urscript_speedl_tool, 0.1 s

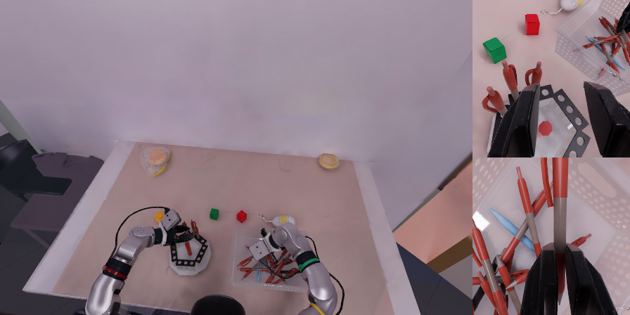R 89 894 368, -45 89 -1, -50 -24 83, 8. L -154 812 405, 77 53 37, 54 -21 -82, 36. Camera 991, 1 73 69, 100 -1 0

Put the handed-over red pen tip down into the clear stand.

speedl(in_tool([0.046, 0.043, 0.000, -0.28, 0.39, 0.48]), a=5) # right
rq_move(255) # right
speedl(in_tool([-0.019, 0.099, 0.074, -0.16, 0.40, -0.17]), a=5) # left
rq_move(146) # left
